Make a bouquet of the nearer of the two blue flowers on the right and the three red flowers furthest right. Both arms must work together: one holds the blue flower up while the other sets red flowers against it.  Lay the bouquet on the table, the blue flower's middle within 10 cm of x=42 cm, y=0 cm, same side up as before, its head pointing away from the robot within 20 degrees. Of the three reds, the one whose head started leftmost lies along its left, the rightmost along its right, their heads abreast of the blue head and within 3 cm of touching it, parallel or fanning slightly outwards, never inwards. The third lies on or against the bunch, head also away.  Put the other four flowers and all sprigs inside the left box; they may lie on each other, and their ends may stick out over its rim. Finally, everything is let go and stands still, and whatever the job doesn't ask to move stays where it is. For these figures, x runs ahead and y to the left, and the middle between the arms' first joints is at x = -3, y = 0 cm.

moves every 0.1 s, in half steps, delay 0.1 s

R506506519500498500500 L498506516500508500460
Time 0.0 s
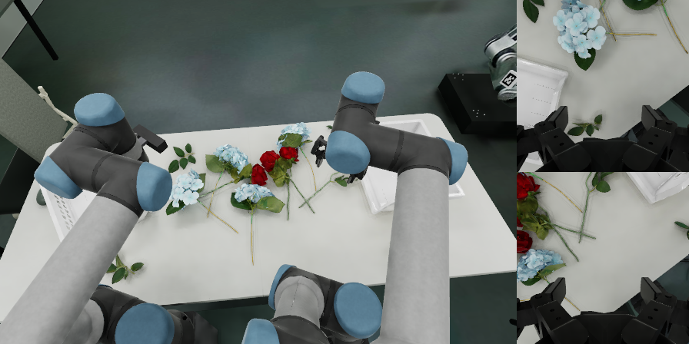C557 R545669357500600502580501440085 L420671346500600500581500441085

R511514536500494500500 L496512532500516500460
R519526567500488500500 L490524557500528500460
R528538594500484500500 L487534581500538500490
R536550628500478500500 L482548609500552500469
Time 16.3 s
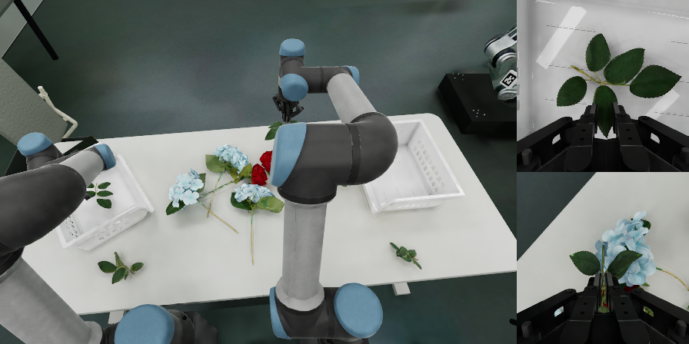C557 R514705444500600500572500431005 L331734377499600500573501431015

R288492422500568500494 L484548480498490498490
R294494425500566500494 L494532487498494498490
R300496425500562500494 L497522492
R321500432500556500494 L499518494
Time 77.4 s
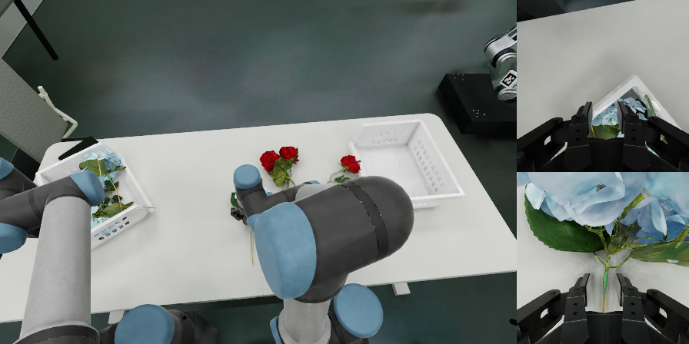C557 R485744357500600500600500503030 L359693328500600501400500506030

R500498500500500500470
R500498500500500500470
hold
R500498500500500500478
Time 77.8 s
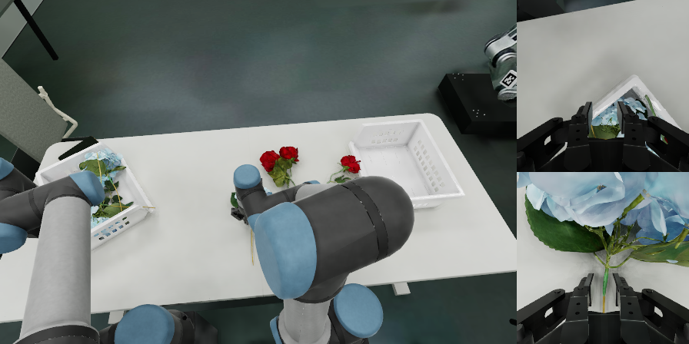C557 R485744357500600500600500503007 L359693328500600501400500506030

R500500500500500500493
R497482504
R497464510
R485442534500498500500
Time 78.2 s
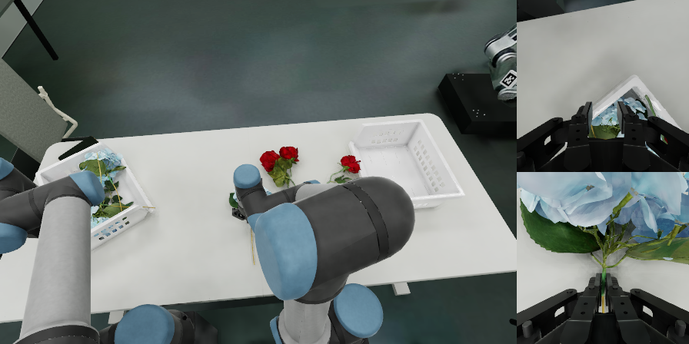C557 R485743357500600500600500503004 L359693328500600501400500506030

R476428559500496500496
R465430584
R456438603500494500496
R457452599500494500496
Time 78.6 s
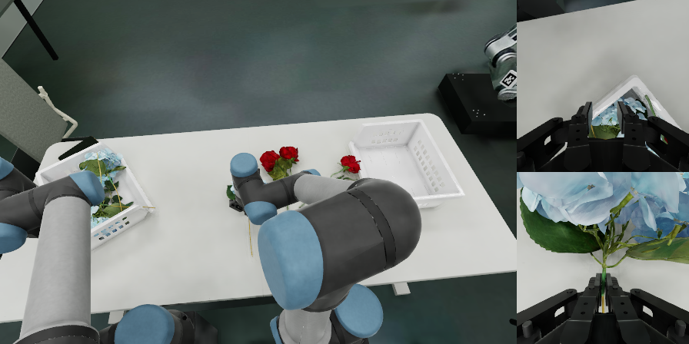C557 R482735364500600501600500504004 L359693328500600501400500506030

R460468592498494500496
R470482563
R481492540
R487498521
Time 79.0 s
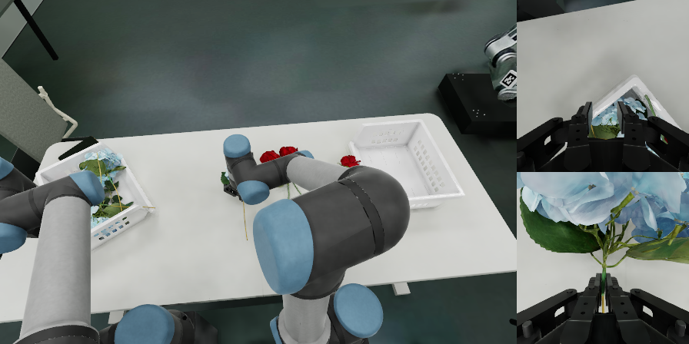C557 R478730375500600500600500506004 L359693328500600501400500506030

R493502509
R496504503
R498506500
R498506498
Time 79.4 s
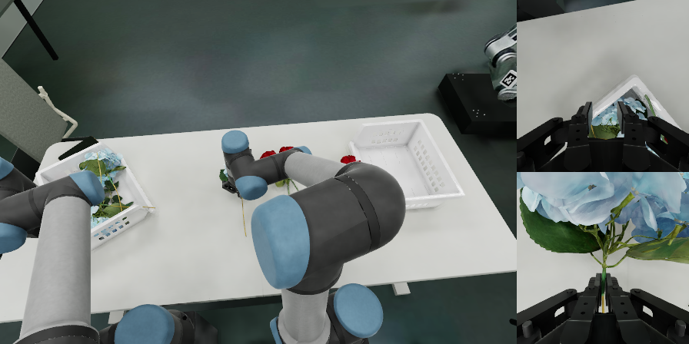C557 R477730376500600500600500506004 L359693328500600501400500506030

R498504498
hold
hold
hold
